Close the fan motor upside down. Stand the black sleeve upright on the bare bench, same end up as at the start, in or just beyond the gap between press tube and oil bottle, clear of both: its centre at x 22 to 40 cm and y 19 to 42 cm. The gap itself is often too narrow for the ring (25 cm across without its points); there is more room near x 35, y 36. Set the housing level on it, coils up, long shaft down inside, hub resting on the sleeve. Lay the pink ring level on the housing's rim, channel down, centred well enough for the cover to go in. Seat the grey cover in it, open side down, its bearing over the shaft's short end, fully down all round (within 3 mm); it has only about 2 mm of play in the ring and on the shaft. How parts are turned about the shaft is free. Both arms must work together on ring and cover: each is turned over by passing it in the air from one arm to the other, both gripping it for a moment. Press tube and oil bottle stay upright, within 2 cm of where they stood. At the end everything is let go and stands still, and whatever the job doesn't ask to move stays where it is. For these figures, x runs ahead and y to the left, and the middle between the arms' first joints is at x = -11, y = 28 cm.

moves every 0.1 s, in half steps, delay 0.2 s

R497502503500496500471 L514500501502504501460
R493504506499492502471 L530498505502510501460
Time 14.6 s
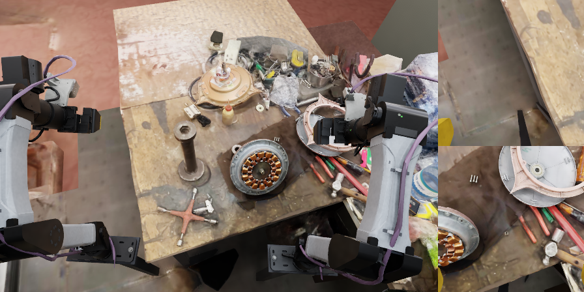C560 R584646345502589545600500495094 L408647351503589545600499497094

R489506513500486504485 L558496506503518503460
R483508517500480506500 L574496503505522504478
R480508518500478506500 L572494502507518503488
R477508519502474507500 L570494497507516503500
R475506520503472508500 L569492493509516504500
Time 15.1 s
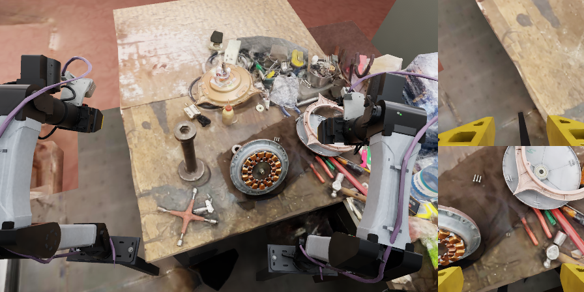C560 R583647347499590544600501500066 L419646352509589545598499482035

R474506522503470508500 L577492489510518502500
R476504516502476507500 L550494492508510501500
R476504516503476508500 L547494489508508501500
R476502516505476509500 L553492486508510501500
R474502518505472509500 L573492479511518500500
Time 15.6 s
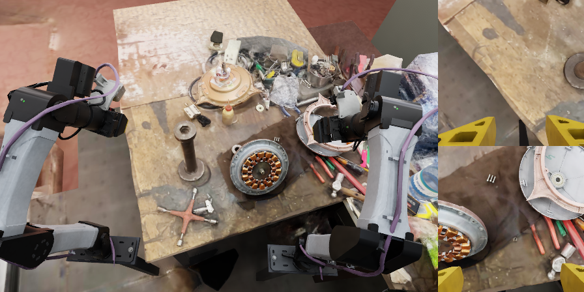C560 R580649350491590544599504513066 L435645351516587547594501466034

R477502515503478508500 L549492485509512499500
R477504515503476508500 L546492481509510499500
R476502516505476509500 L550490477509510499500
R474500518507472509500 L569490467512516498500
R477500515505478509500 L546492475508510497500
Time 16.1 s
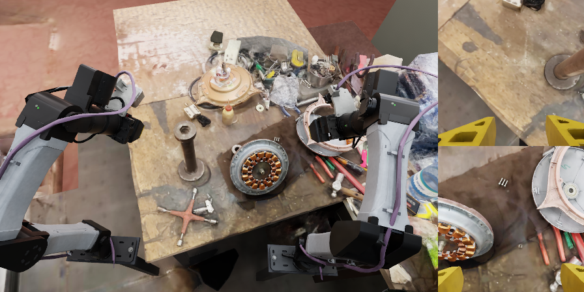C560 R578650352483589543597507524066 L447644347523584549588503453034

R477500515505476509500 L540490475508508497500
R474500516507476509500 L544488470510510495500
R472500517506472511500 L562488458511516494500
R477498515507478509500 L544490470509510495500
R475498514507478509500 L538488470509508495500
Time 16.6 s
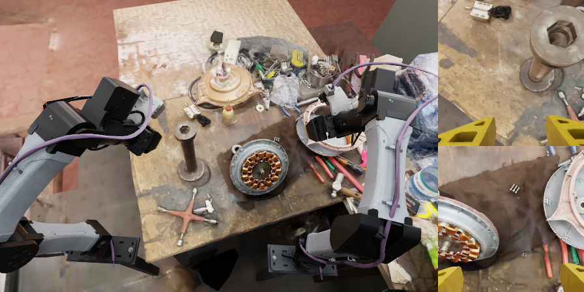C560 R575651355476587543594509534066 L459643341530582548582504442034

R475496514509476510500 L542488463509510493500
R473496515508472512500 L555486448510516491500
R478498513506478511500 L535488464507508492500
R477496515508478512500 L531486465507506492500
R475492514511476511500 L534488457507508492500
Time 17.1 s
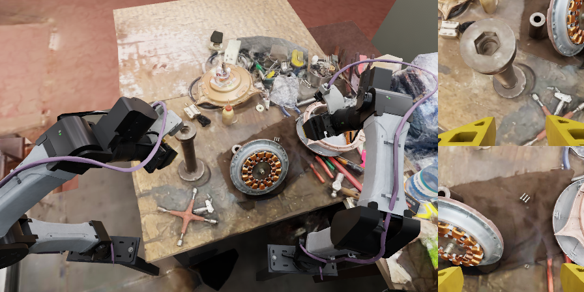C560 R572653358467585542588511546066 L472641329542579545570504429034

R473492515512474513500 L545486440508516490500
R478494513509478510500 L529488458506510491500
R478492513510478513500 L524486460506508490500
R478492513510478513500 L525486454506508490500
R475490514512476513500 L534484434505514487500
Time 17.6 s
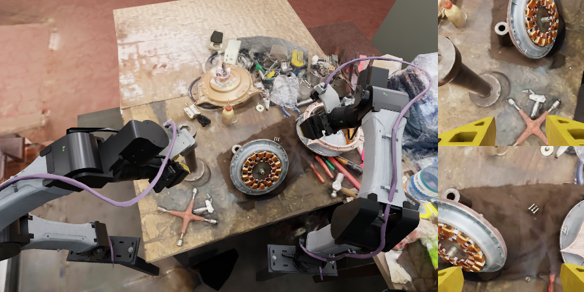C560 R570654360460582541582512556066 L481640318550576541560503420034

R479490511511480511500 L524486456504508489500
R475488514513476511500 L526490461506508491500
R473488515516472515500 L532490457509512493500
R475490514514474514500 L529492460509512495500
R473490515515472517500 L540502481516512502500
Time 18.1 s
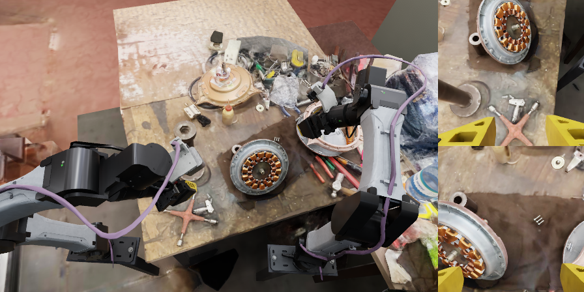C560 R567654362453579540576512564066 L486638308558573536551502414034

R470486516519470518500 L549512506523510511500
R469486520522468520500 L564522523532512521500
R468484522524466520500 L570522530537518525500
R468482522526466521500 L569514538540520524500
R469482520528466522500 L567512542542520525500
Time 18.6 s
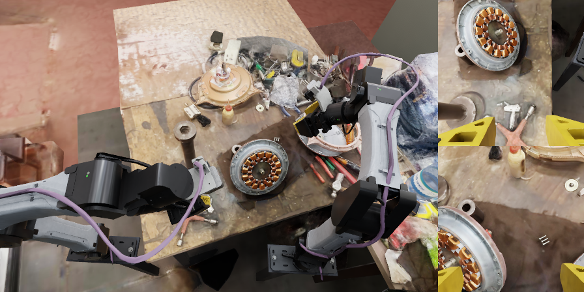C560 R564655366442572538563511577066 L496642302557574535538513409034

R471480519528468522500 L566516541541522527500
R472478517528470522500 L564522545540522529500
R476478512522476520500 L561528548540522531500
R479478509519480518500 L559530551540522531500
R486478503514486514500 L558534551539522532500
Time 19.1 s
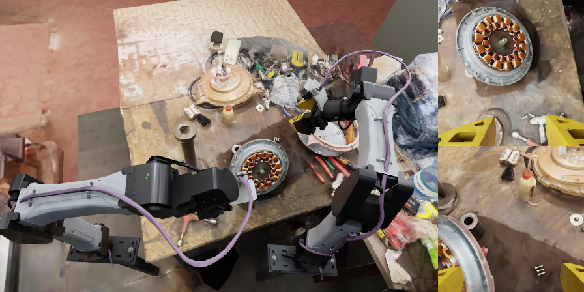C560 R560655370430562536548504587066 L509650307549577542518538409034

R488480502510490513500 L558536551539522532500
R490482498506494511500 L556540550536524534500
R492484499505496510500 L553542551536524535500
R492484499503496510500 L550546552533524537500
R493486497501496509500 L549550551533524537500
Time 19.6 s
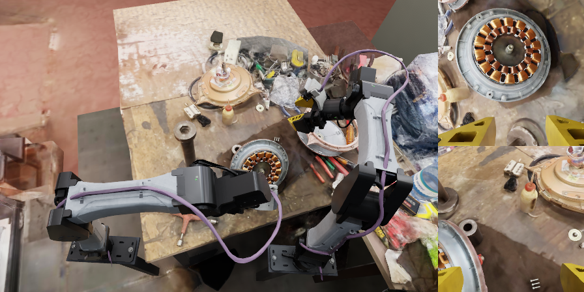C560 R559654371426557536543500590066 L521660314539578549493556418034

R491486494501496509500 L545554550531522536500
R491486494501496509500 L541558548529522535500
R493486495500496511500 L539554548524516527500
R491486494500496511500 L534548544518512520500
R491486494500498511500 L530534538515508512500
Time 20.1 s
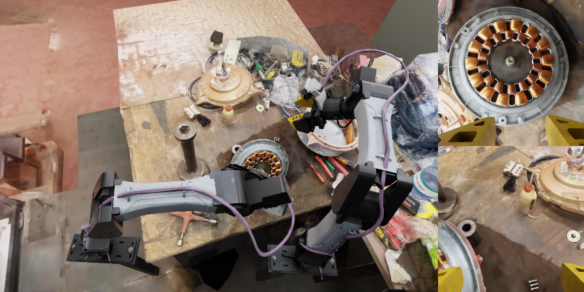C560 R559654372426557536543499590066 L530673321529578556466563430034

R491486496498498510500 L525524534513504505500
R491488494498498510500 L523520528510500502500
R491488494498498510500 L519518527508498501500
R491488494498498510500 L516520526506496502500
R491488494498498510500 L512518524506496502500
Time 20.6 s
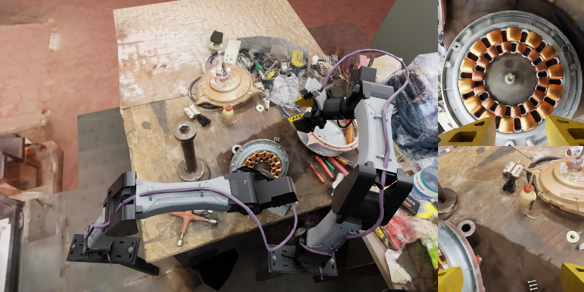C560 R559654372426557536543498590066 L535681325528577558458564436034

R491488494498498510500 L511510521504496500500
R491488494498498510500 L509510521
R493490495499498508500 L509512521
R495492496498498506500 L511516521
R497494497 L508516518
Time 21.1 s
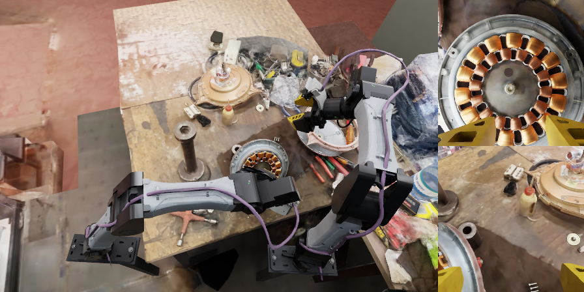C560 R558653371425555536542499591066 L537684327528576558458564436034

R499496497 L504512517
L503506514
L501502513
L501502513
L501502513
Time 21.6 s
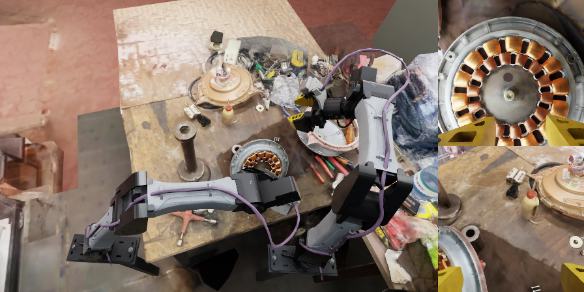C560 R558653371424554535542500591066 L538686327527576559458564436034

L500502515
L499502513
L499502513
L501502513
L501502513
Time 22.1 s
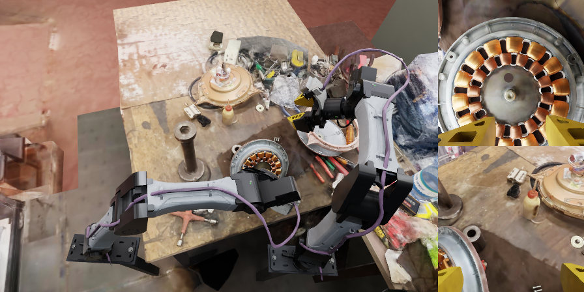C560 R558653371424554535542501591066 L538686327528576559458564436034

L499502513
L501502513
L499502513
L501502513
L501502513
L501502513
L499502513
L501502513
L499502513
L499502513
L497504512
L498504510
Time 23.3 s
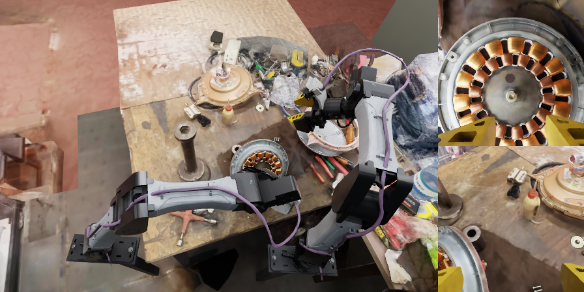C560 R558653371423554535542501591066 L539685328528576559459565436034

L498502510
L498504510
L498504510
L501512520
L505522530
L510532540505498504500
L513538544505498504500
L511528532
L511520528
L511514526
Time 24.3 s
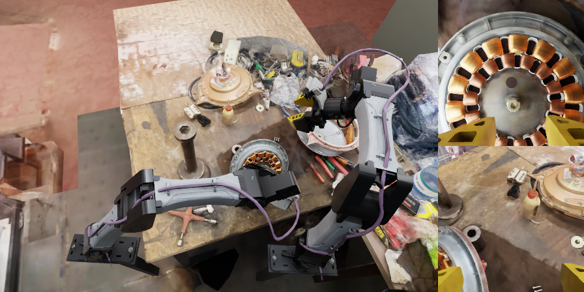C560 R558653371423554535542501591066 L539690333526576560458564436034

L510512523
L506518522
L503520519
L502518516
L502518516
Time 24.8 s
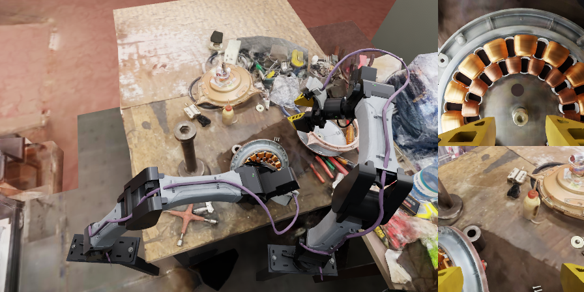C560 R558653371423554535542501591066 L541692337526575561458566437034

L500524517
L497526512
L496528509
L494528509
L495530507
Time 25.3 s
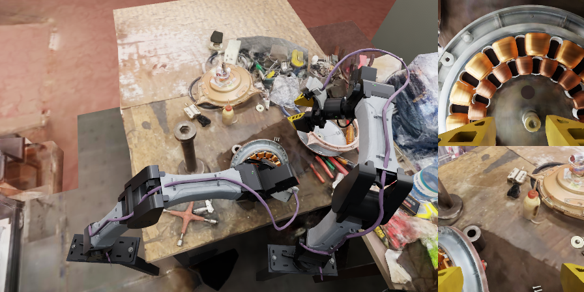C560 R558653371423554535542501591066 L541692339527574562460567438034

L494530504498500506500
L493528502498500506500
L494528500498500506500
L493526502497500507500
L494526500497500507500
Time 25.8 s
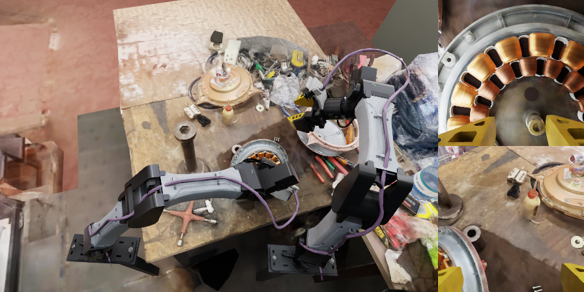C560 R558653371423554535542501591066 L542693340528573562460567438034

L494526500498500506500
L494522500498500506500
L494520500
L493520502
L494520500
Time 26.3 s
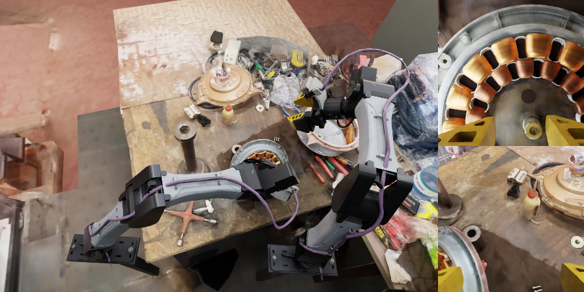C560 R558653371423554535542501591066 L542694340527574562460567438034

L494520500
L494520500
L494520500
L494520500
L494520500
L494518500
L496512500
L497504501
L497504501
L497504501
L497504501
L497504501
L497502501
L497502501
L497502501
L497502503
L497502503499500502466
L497502503499500502466
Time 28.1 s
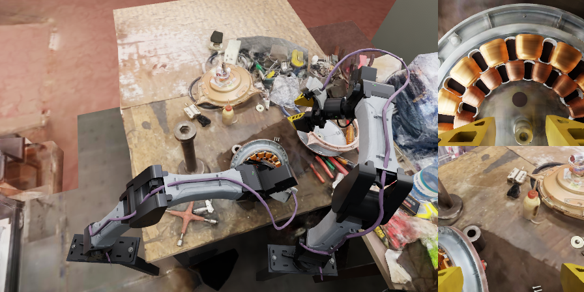C560 R558653371424554535542501591066 L541696340526575561458566437034

L497500503500500500486
L497500503500498500490
L497500503500498500490
L499500504500498500490
L499500504
L496500505
L497500503
L497500503
L497500503
L499500504
L499500504
L497500503
L497500503
L504480501504500495490
L511462500506500491490
L516442504510498485490
L520422510512498479490
L520422510512498479490
L520424508512498479490
L520424508512498479490
L520424508512498479490
L520422510512498479490
L519422512514496480490
L519422512514496480490
L521422512514496480490
L520420514515496478490
L519420516515496478490
L519420516515496478490
L519418516515496478490
L519420516515496478490
L519420516515496478490
L519420516515496478490
L519418516515496478490
L519420516515496478490
L519420516515496478490
L519420516515496478490
L519420516515496478490
L519420516515496478490
L519422516515496478490
L519422516515496478490
L519424516514496480490
L519424516514496480490
L519424516514496480490
L519424516515496478490
L519424516514496480490
L519424516514496480490
L519424516514496480490
L519424516514496480490
L519424516514496480490
L518426515514496480490
L518426515514496480490
L518428514512496479490
L518428515512496479490
L518428515512496479490
L518428514512496479490
L518428514512496479490
L518428515512496479490
L518428514512496479490
L515428510510496480490
L512430507505494481490
L506422500497492480490
L498412493489490479490
L492402488482488476490
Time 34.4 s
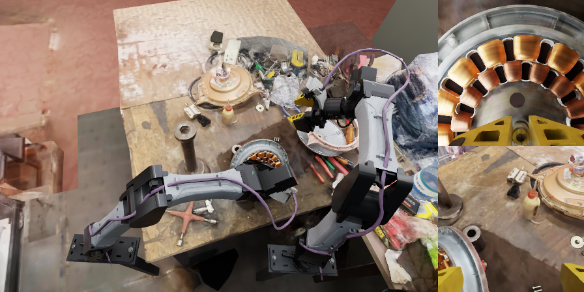C560 R558653371423554535542501591066 L541696340526575561458565437011

L487394484476486473490
L483386483475484471490
L478378480473482470490
L476374478473482470490
L476370478472480468490
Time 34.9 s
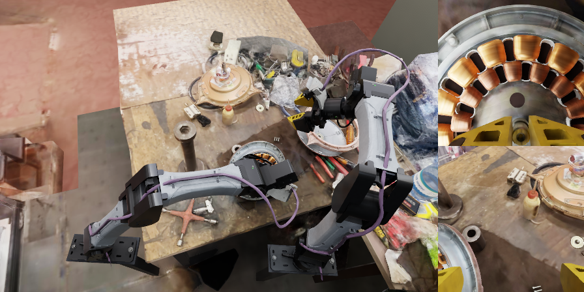C560 R558653371423554535542501591066 L538693336524583551463556426011

L473368475469480464490
L469370469466478461490
L461374461462478459490
L458380453458476458490
L459390445455478456490
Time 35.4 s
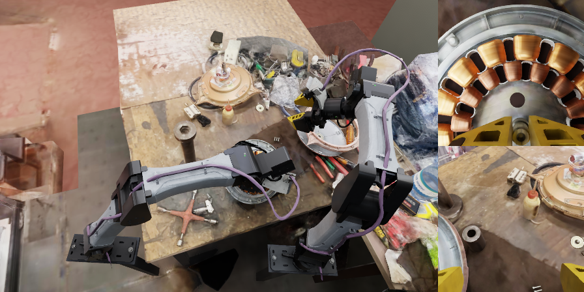C560 R558653371423554535542501591066 L534682333526588540477546414011

L458404438450478457490
L455422433446480462490
L458438427442482467490
L458446421441484468490
L459446417440486468490
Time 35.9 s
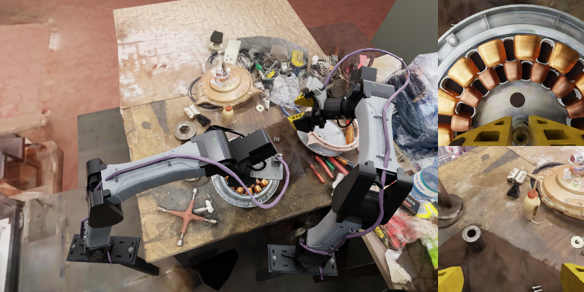C560 R558653371423554535542501591066 L524666327537588529499532405011

R492506499496500499500 L455444412448490469490
R486514499495500496500 L451440410453492471490
R484516498493500495500 L464446417462496472490
R472532493489502489500 L461454418468500477490
R461546489482504485500 L461464418472502478490
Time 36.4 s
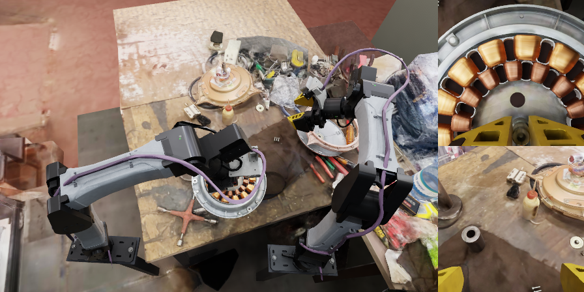C560 R557653371423554535542501591066 L510659318541589519514514402011

R458552488482504480500 L465476415472504483490
R458548488484508476500 L457484417472504485490
R458546486487510473500 L453488422474502485490
R460546487487512473500 L457490429475502486490
R460548487489516472500 L453496434477500487490
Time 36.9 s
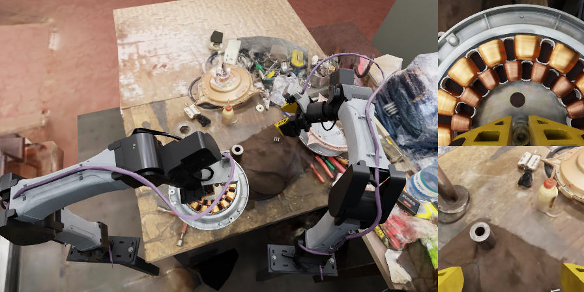C560 R548661370427563527541508591066 L496652309544588518518511402011

R462550487490520470500 L453500439477498487490
R466548489492520471500 L464508445477498487490
R465548491496524473500 L463512464477492489490
R463552490498528471500 L463516484478486491490
R473542492501526477500 L487516490478488491490
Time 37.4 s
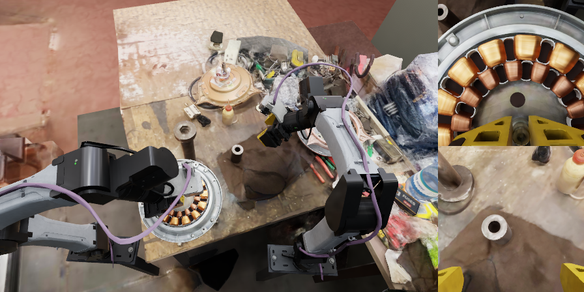C560 R537672365438575522545511589066 L478649302546587520522510403011

R480536496505524481500 L489516511480480492490
R488536504510522485500 L493516528480474490490
R491534501510518487500 L504516527480476490490
R489536500510514491500 L496514531480474490490
R492536503511512494500 L491514529480474490490
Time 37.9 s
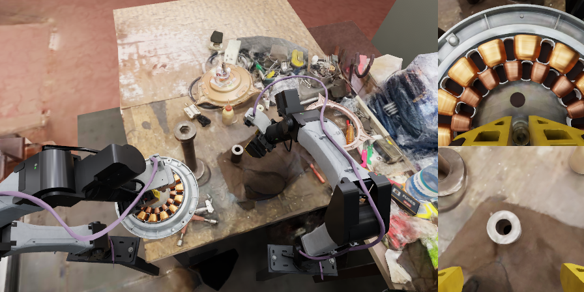C560 R530683361449583524554509584066 L464649306544586527538509408011

R496526505510510495500 L503516520479480488490
R495518507512506496500 L501518524479476488490
R494510509512506496500 L503520531479474488490
R498506506512504498500 L503520548480466486490
R500500504510504497500 L505518558480464486490
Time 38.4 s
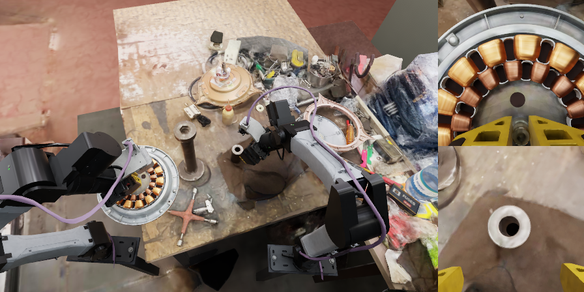C560 R528690359452584526557507582066 L451649313537585538558510420011

R504494506510504497500 L506516562482464485490
R504492506508504497500 L505514564483464483490
R503492503508504497500 L506514573484468481490
R503494503508504497500 L504514583486470482490
R503494503508504497500 L522514575486482480490
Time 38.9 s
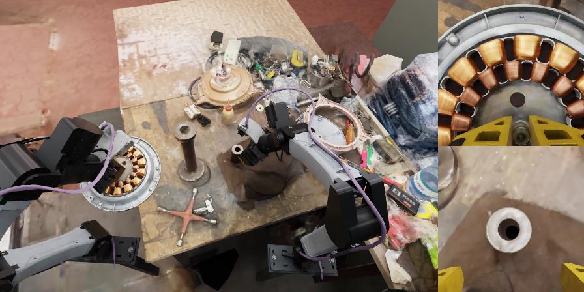C560 R528691360452583527557506582066 L439649322522585547581510443011

R503494503508504497500 L527512584489490479490
R504494501508504497500 L526506594492494476490
R504494501506504496500 L522502603497494475490
R504494501505502498500 L515496615501494475490
R504496501 L515488622506500474490
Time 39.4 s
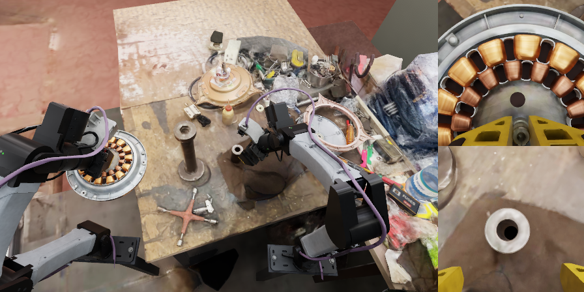C560 R528691360452583528558505581066 L428652329509588546593510463011

R504496501 L518482619509502471490
R504496501 L529478628514512471490
R504496501 L541476636516520470490
R502496501 L550476636516524470490
R502496501 L555478644521528469490
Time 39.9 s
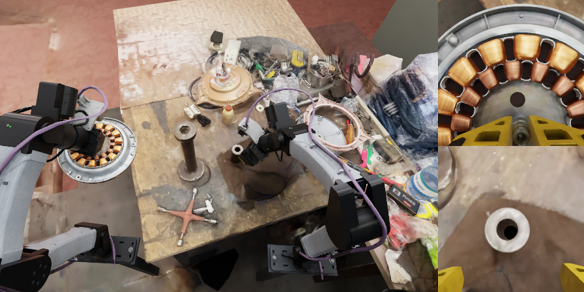C560 R528691360452583529558505581066 L420653342501589545596512475011

L558476647523532468490
L558476647523532468490
L556476649525534469490
L555476650529534470490
L554476648530534469490
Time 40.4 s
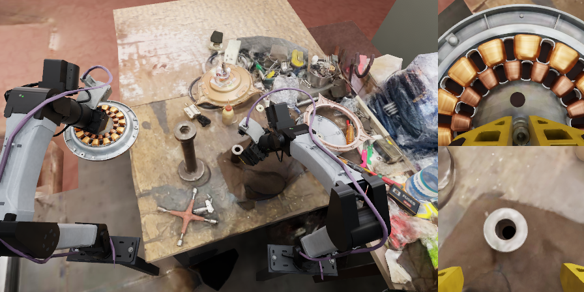C560 R528691360453583530558504581066 L419653359504589546594512468011

L554476648531536469490
L551476649532536467490
L552476647534536468490
L555470618532532467490
L554466609534532468490
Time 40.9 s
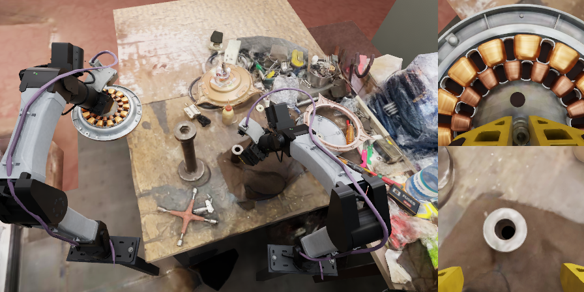C560 R528691360453583530558503581066 L418657377508587548591513461011

L556462599533532466490
L554460597533532466490
L554460598533530466490
L555460595533530466490
L556456587533530466490
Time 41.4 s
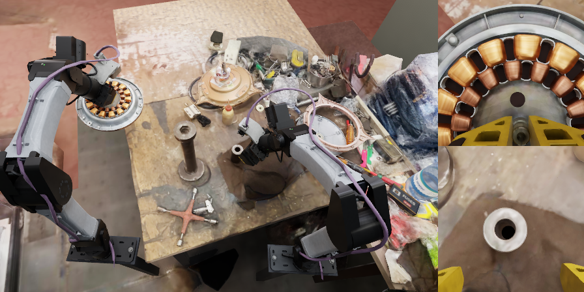C560 R528691360453583530558503581066 L417660387510586549588515456011

L557454580533528466490
L558452576534528464490
L558450576534528464490
L557450578534528464490
L557450580534528464490
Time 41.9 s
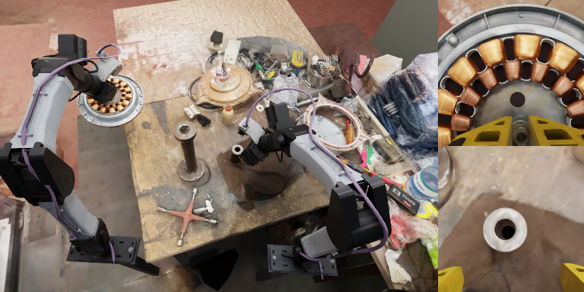C560 R528691360453583530558503581066 L416662392511586550587516453011

L557446574534526464490
L559444568534526464490
L559442562534526464490
L563442559534526464490
L561442558532526463490
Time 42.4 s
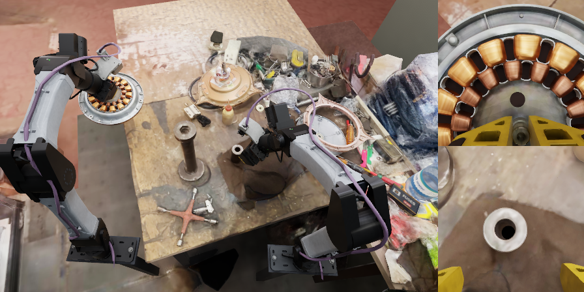C560 R528691360453583530558503581066 L415663395511586550586517452011

L561442558532524463490
L561442558532524463490
L561444558532524463490
R491516505 L561444558532524463490
R481532510 L561444558532524463490
R473548515 L561444558532524463490
R471558519 L561444558532524463490
R479552520 L562444556531524465490
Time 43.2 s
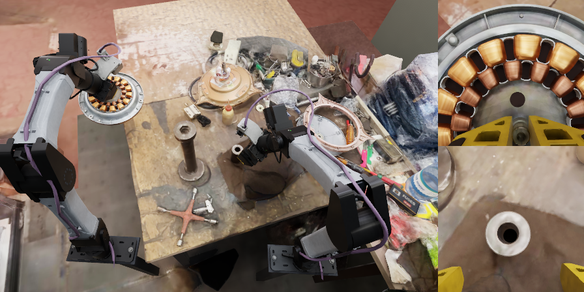C560 R526692360453583531558503582066 L415663395512586550586517452011

R484542519 L558448551530524467490
R486534520 L556452539527522470490
R487534516 L554460528522522472490
R491530512 L551464522517522472490
R496530511 L551464522517522472490
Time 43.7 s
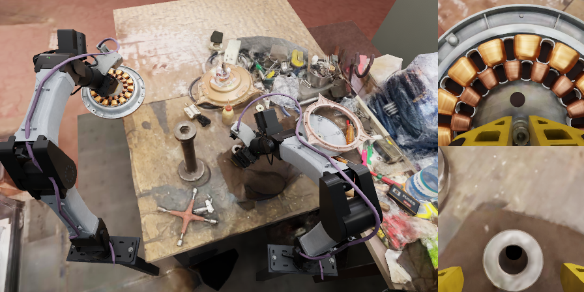C560 R522699362452582531558503582066 L416661400515582555586517452011

R496528511 L551464522517520472490
R494532510 L551464522517520472490
R495530507 L552464520517520472490
R496528505 L552464520517522472490
R498528506 L552464520517522472490
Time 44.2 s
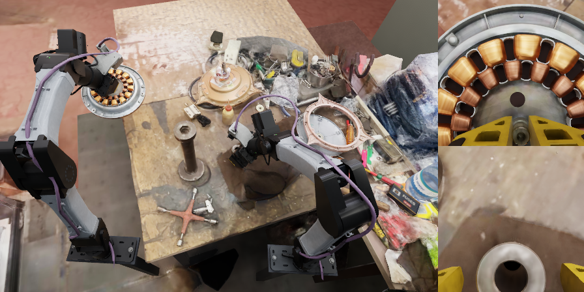C560 R520701363452582531558503581066 L416661400515582555586517452011

R498526506 L552464520517520472490
R500526504 L552464520517520472490
R501522503 L552464520517520472490
R501520503 L552464520517520472490
R501520503 L552464520517522472490
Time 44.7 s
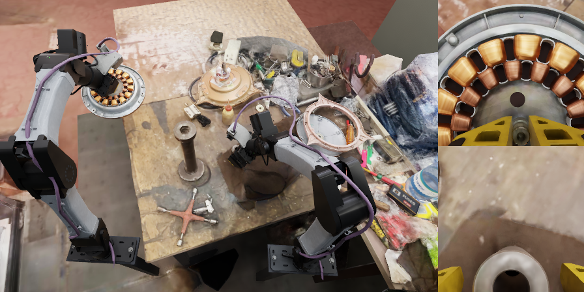C560 R520703364452582531558502581066 L416661400515582555586517452011

R502520501 L552464520517522472490
R502520501 L550464522517520472490
R502520501 L548464521517520472490
R502522501 L546466520517520474490
R502520501 L546466520517518474490
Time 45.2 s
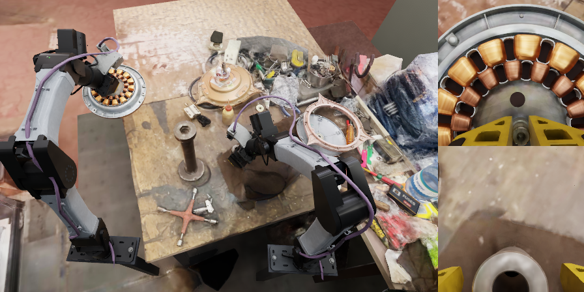C560 R520703364452582532558502581066 L417661400516582555586516451011

R502518501 L546466520518518475490
R502512501 L546466520518518475490
R502512501 L546466520518518475490
R502512501 L546466520517518474490
R502512501 L546466520517518474490
R502512501 L546466520518518475490
R500510500 L543466521518518477490
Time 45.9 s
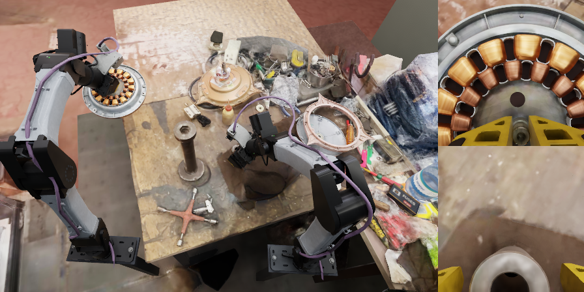C560 R520704364453582531558503581066 L417660400517582555586516451011

R500508500 L541466521518518477490
L541466521518518477490
L541466521518518477490
L541466521518518477490
R500502500500500500460 L541466521518518477490
R500502500500500500460 L541466522517516479490
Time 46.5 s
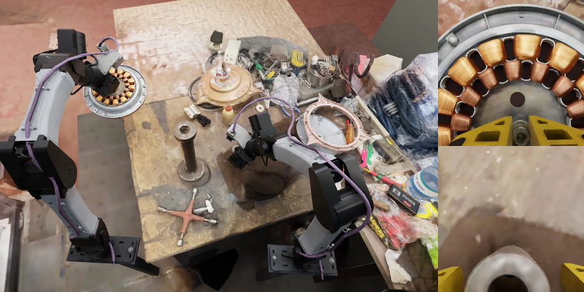C560 R520705364453583531558503581066 L418660400518581555585515450011

R500500500500500500460 L539468522516516481490
R502500501501502498460 L534468522517514483490
R502500501501502498460 L530470522517512485490
R502500501501500498460 L530470522517512485490
L530470522517512485490
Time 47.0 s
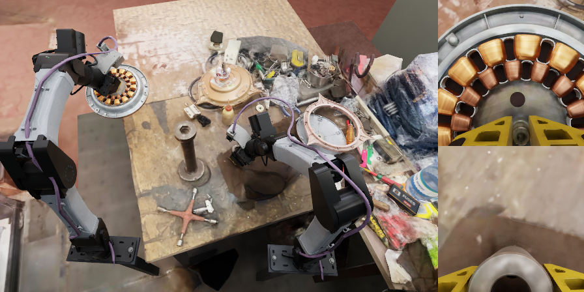C560 R520705364453583530558503581041 L419660400522581555585512449011

L530470522517512485490
R501474503 L530470522517512485490
R502446507 L530470522517512485490
R501414509 L528472522516512487490
R499382514 L524472522515510489490
R478362534510498506490 L519474523516508491490
R462352552517496511490 L515476523516506493490
